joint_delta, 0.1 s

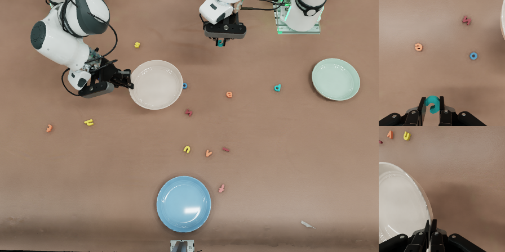R joints 18 4 12 -137 47 145 -9, 432 -195 165, -2 48 -88, 2 -88 -48, 5. L joints -18 -10 -36 -135 -7 128 -47, 288 131 231, 5 -1 -100, -3 -100 1, 24. Camera 870 36 1042, -31 -1 -95, -2 100 -1

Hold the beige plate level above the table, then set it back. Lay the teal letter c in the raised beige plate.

R532497527487510549554495 L487741485730648445377476
